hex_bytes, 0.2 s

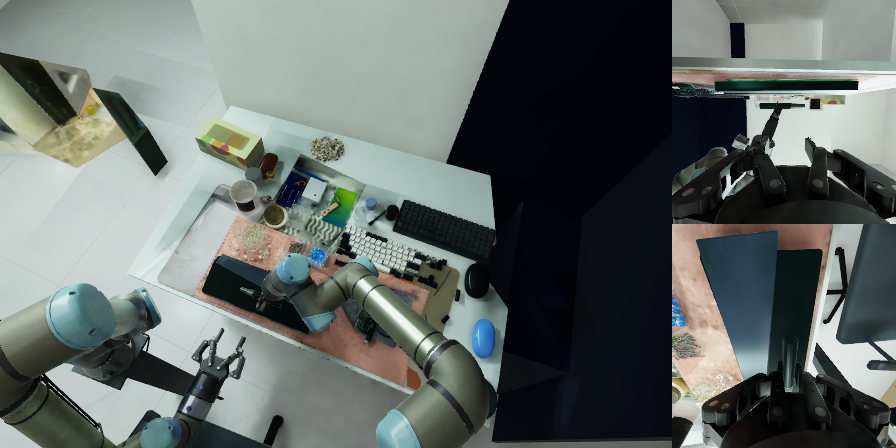R -218 1221 395, -39 92 6, -38 -10 -92, 20. L -288 1169 267, 37 0 93, -93 0 37, 60. Camera 1307, 0 88 47, 100 0 0

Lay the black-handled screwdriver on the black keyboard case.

81D802832800800800FFD800800800800800800513
